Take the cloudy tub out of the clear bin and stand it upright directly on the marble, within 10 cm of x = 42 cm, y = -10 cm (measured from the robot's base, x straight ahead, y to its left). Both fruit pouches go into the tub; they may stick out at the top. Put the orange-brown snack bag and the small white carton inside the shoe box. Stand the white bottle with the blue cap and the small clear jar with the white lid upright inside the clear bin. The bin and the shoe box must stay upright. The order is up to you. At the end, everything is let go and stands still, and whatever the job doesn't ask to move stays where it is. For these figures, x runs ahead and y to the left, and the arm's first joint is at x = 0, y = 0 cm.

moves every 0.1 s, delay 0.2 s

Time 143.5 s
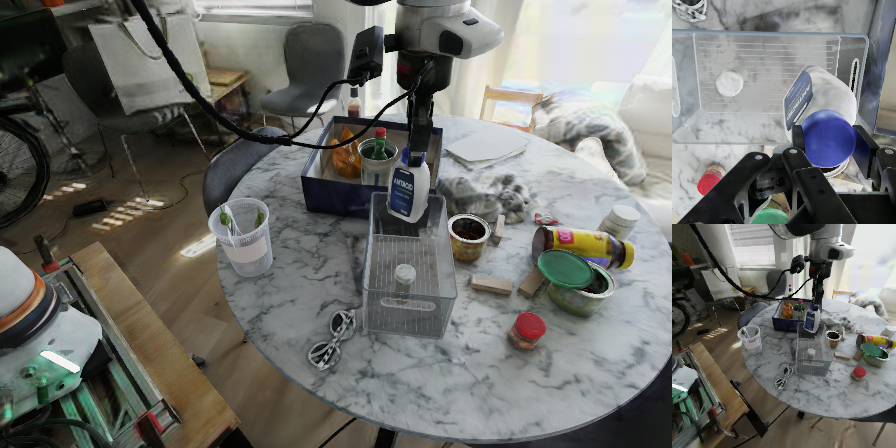C543 R530580372500600501513500599040e416489339

R502487498
R501492499
R500496499
hold
hold
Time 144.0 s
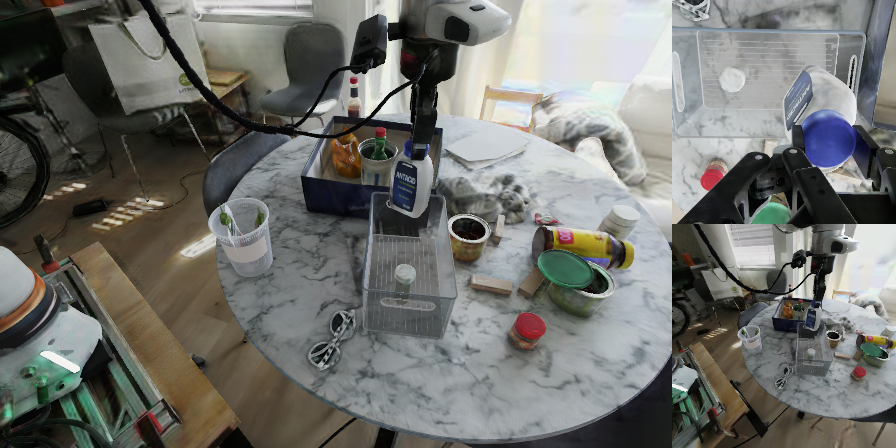C543 R530576372499600500513500599040e417489339

hold
R500516500
R500530500
R501544500
R502552501
R502555502
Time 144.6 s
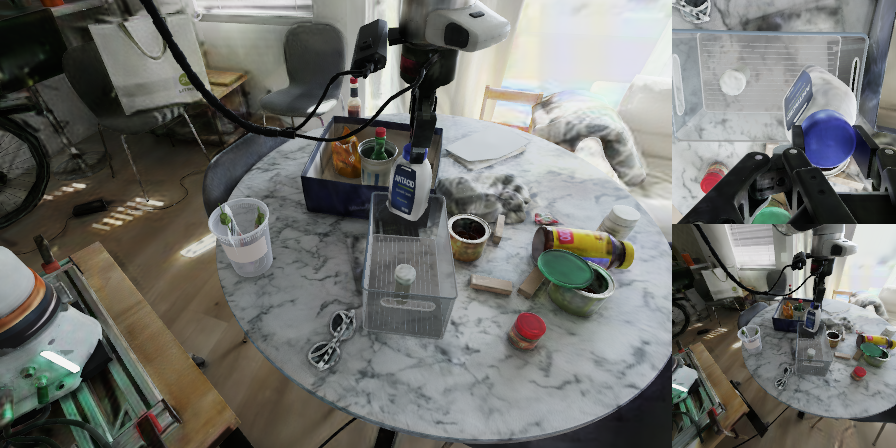C543 R530581372498600500513500599040e418490339

R501540502
R501537502
R501534502
R500534502501500497490
R500533502
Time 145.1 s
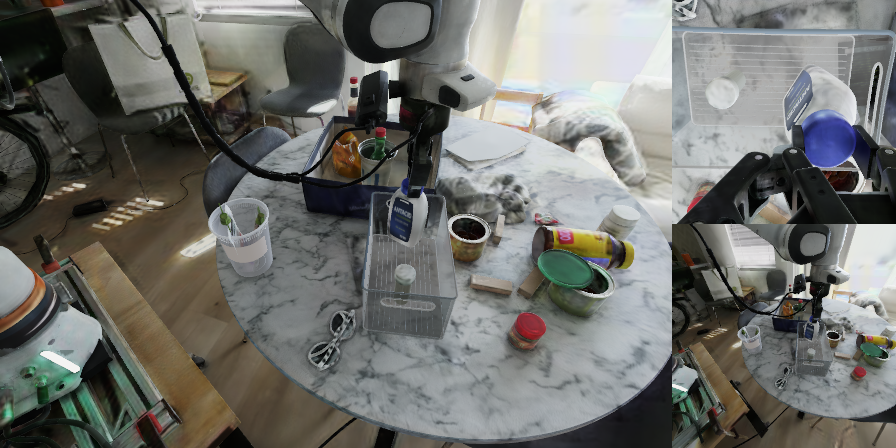C543 R531598372497600499513501599040e422494341

R499529502
R499524502
R499519503
R499514503
R499512503
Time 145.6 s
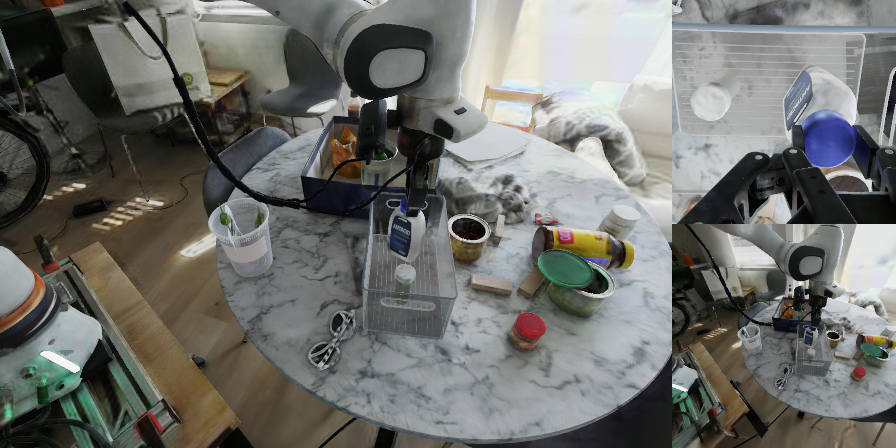C543 R531608372498600499513501599040e425496342

R499511502
R499512502
R499512502
R499512502
R498509502502500498523
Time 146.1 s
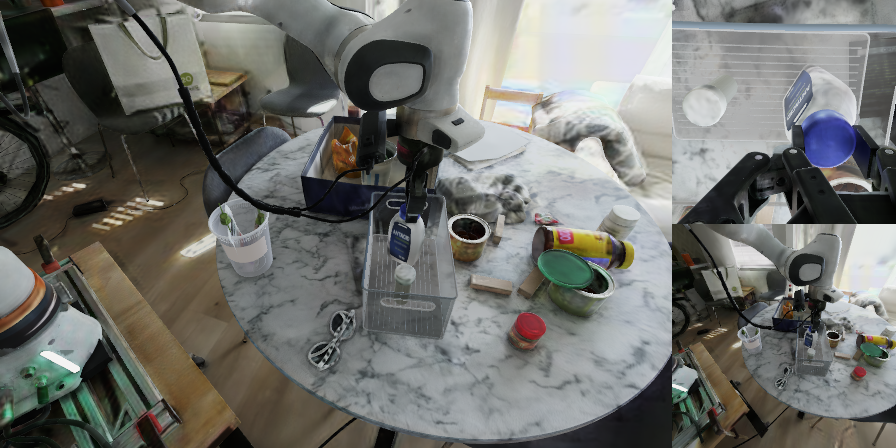C543 R531611372498600499513502599040e426497343

R498506502502500498523
R498505502502500498523
R497505502502500499515
R497505502502500499506
R497504501
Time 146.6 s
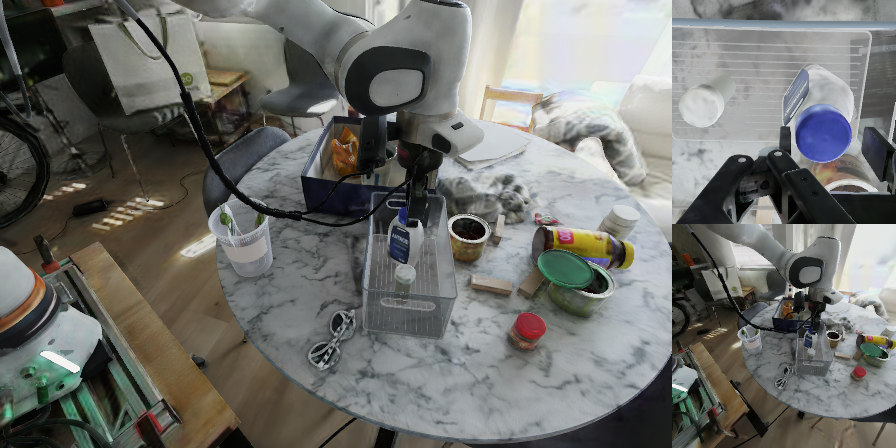C543 R532612372499600499513501599063e427498343

R497503501
R497501500
R498499500
R499497500
R499497500
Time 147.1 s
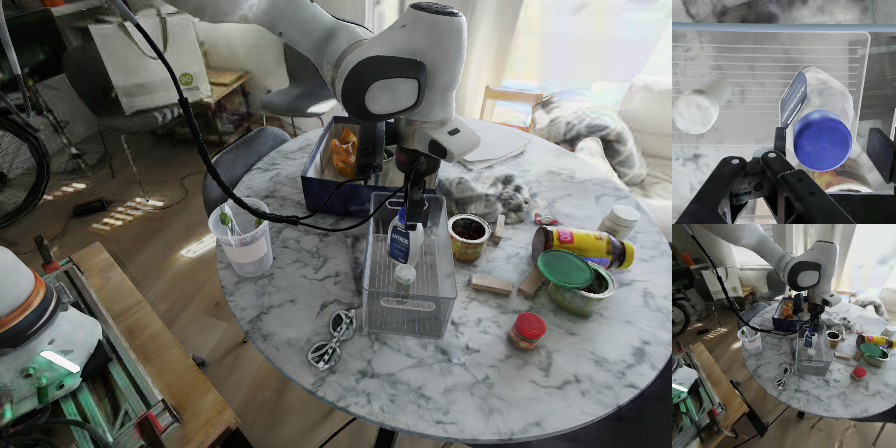C543 R531614372499600500514500599063e427498342

R499497499
R499498499
hold
hold
hold
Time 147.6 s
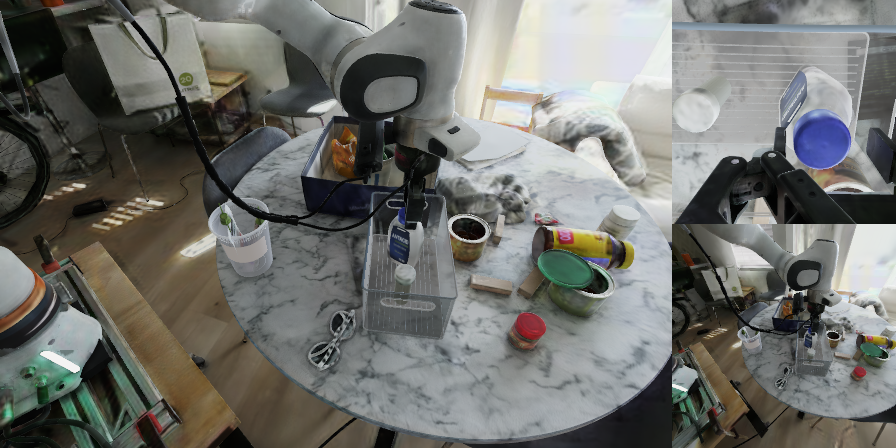C543 R531613372500600501513499599063e426497342

R499486500
R499471500
R496449499
R493432498
R484425494499500501518
R476424491499500501518
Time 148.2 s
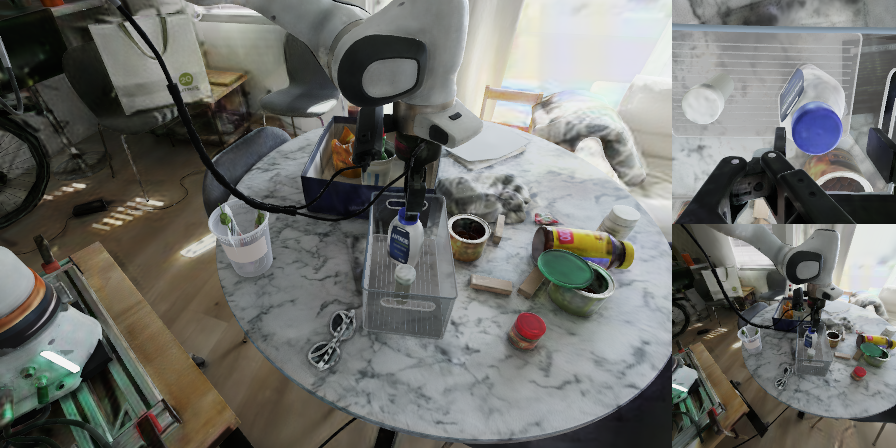C543 R530600372500600502513498599064e420492340

R474437489498501501523
R474451487498501501514
R481473489497501501505
R489490490497501500500
R495500492497501500500
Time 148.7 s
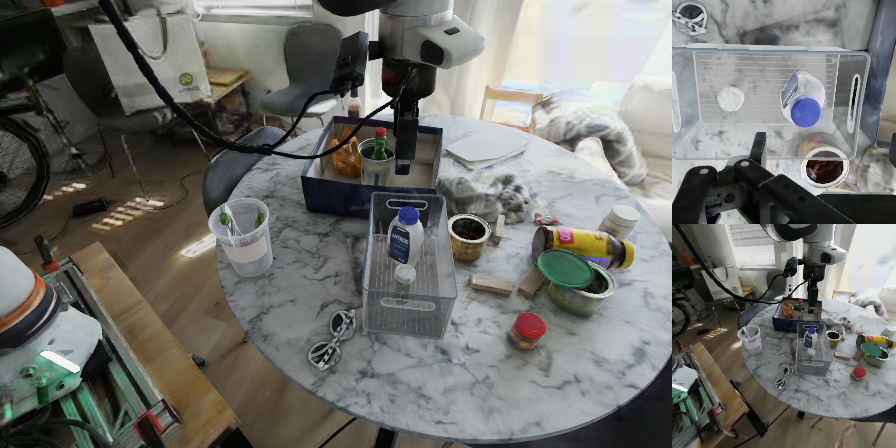C543 R523579371500600503513497599088e411485337

R499504493497501500500
R501503494497501500500
R503501494497501500500
R503500495497501499500
R503500496
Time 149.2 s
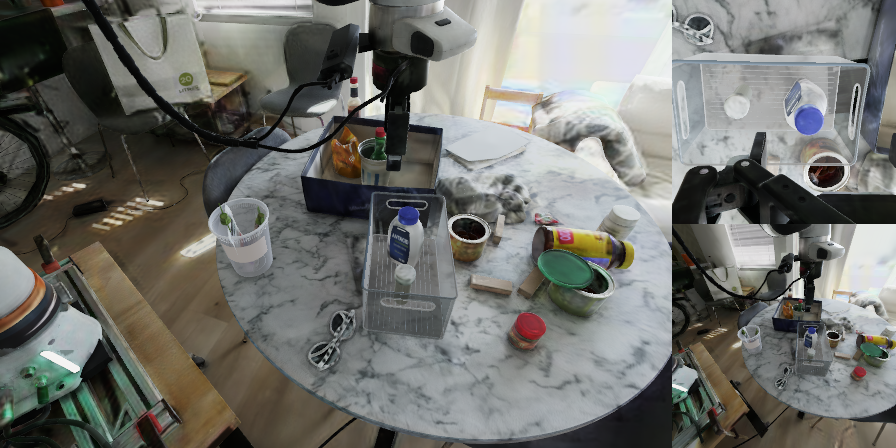C543 R521579370499600502512498599088e409483336

R502500498
hold
R501500502
R501500502
R502500501
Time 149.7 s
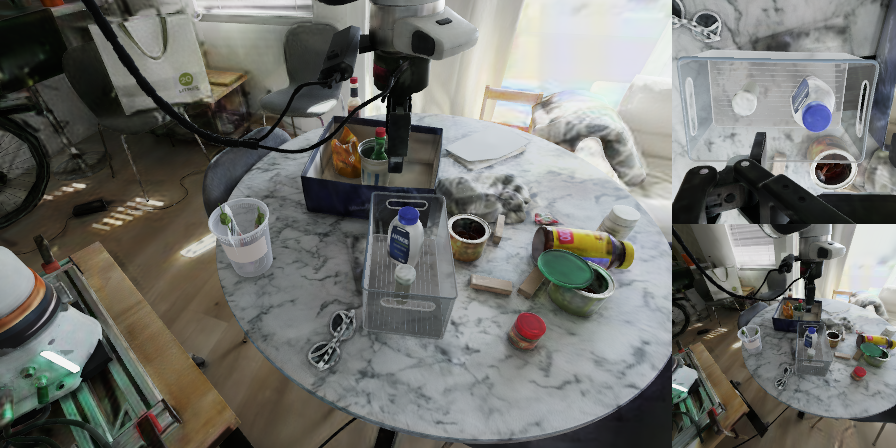C543 R521579369500600500513500599088e409483336

hold
hold
hold
hold
R502500501
R502500501
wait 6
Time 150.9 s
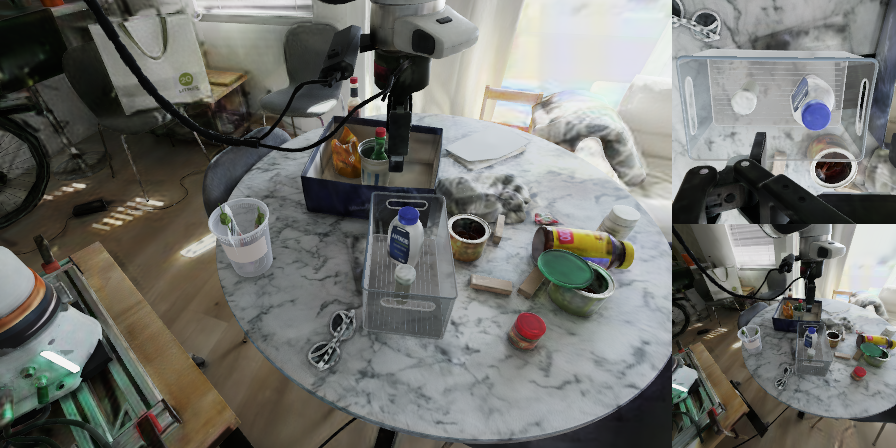C543 R522579369500600500514500599088e409483336

hold
hold
hold
hold
hold
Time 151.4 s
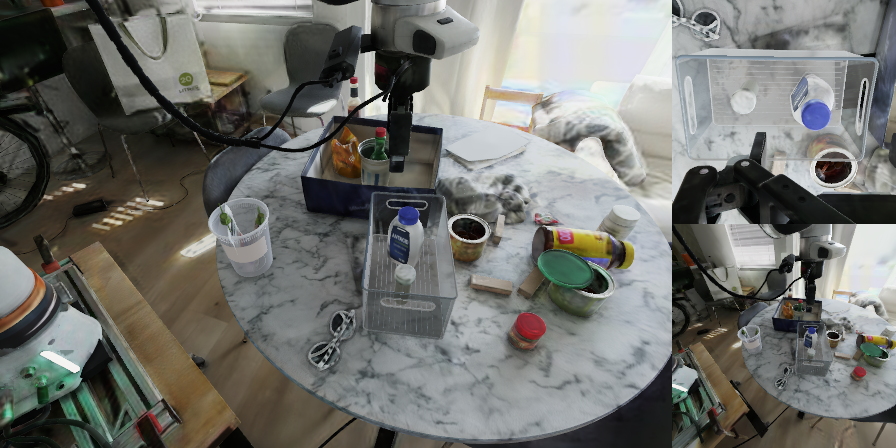C543 R522579369500600500514500599088e409484336

done
